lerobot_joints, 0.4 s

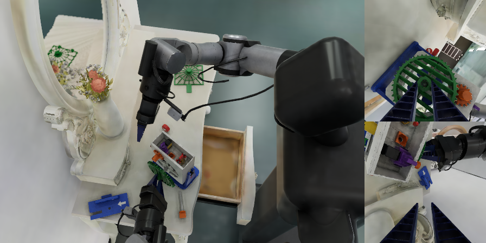R joints -57 -43 19 -92 -77 85 135, 475 -74 257, 15 56 -81, -2 82 57, 26. L joints -68 45 -98 -59 11 -47 -80, 417 4 96, 10 -91 -41, 50 -31 81, 25. Camera 280 334 1124, 7 -49 -87, -99 -14 0
{"right_j1.pos": -57.1, "right_j2.pos": -42.8, "right_j3.pos": 19.3, "right_j4.pos": -92.1, "right_j5.pos": -77.3, "right_j6.pos": 85.4, "right_j7.pos": 134.5, "right_grip.pos": 25, "left_j1.pos": -68.0, "left_j2.pos": 44.8, "left_j3.pos": -97.6, "left_j4.pos": -59.5, "left_j5.pos": 10.8, "left_j6.pos": -47.4, "left_j7.pos": -79.7, "left_grip.pos": 24}

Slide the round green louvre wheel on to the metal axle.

{"right_j1.pos": -57.1, "right_j2.pos": -42.8, "right_j3.pos": 19.3, "right_j4.pos": -92.1, "right_j5.pos": -77.3, "right_j6.pos": 85.4, "right_j7.pos": 134.5, "right_grip.pos": 25, "left_j1.pos": -68.1, "left_j2.pos": 45.1, "left_j3.pos": -97.3, "left_j4.pos": -64.4, "left_j5.pos": 11.0, "left_j6.pos": -42.9, "left_j7.pos": -79.0, "left_grip.pos": 0}
